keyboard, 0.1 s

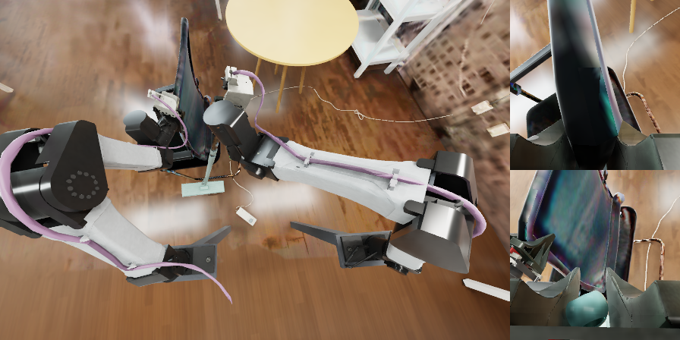R -100 372 285, -35 25 90, 89 38 24, 23. L -283 480 376, 16 17 97, 93 30 -21, 19. Camera 1452, 2 96 28, 100 -2 0

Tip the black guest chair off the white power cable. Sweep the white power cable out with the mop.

R> d2 f11 s1 l2 x23 L> x19
